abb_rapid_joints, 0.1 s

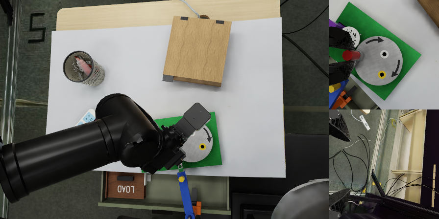R joints 8 -8 -19 -116 11 44 43, 486 -335 195, 79 22 -57, 27 -96 0, 92. L joints -52 84 -103 -134 80 52 30, 112 316 94, -3 -2 -100, -71 -70 3, 21. Camera 147 216 865, 10 17 -98, 3 -99 -17
T_ROB_R: MoveAbsJ [7.6,-7.6,-19.0,-116.0,10.8,44.3,42.5], vmax, fine, tool0;
T_ROB_R: g_MoveTo 92.4;
T_ROB_L: MoveAbsJ [-51.9,84.3,-103.1,-134.4,79.9,52.1,29.7], vmax, fine, tool0;
T_ROB_L: g_MoveTo 21.1;

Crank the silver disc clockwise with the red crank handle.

T_ROB_L: MoveAbsJ [-54.2,81.9,-101.0,-131.5,81.8,54.3,29.2], vmax, fine, tool0;
T_ROB_L: g_MoveTo 5.8;
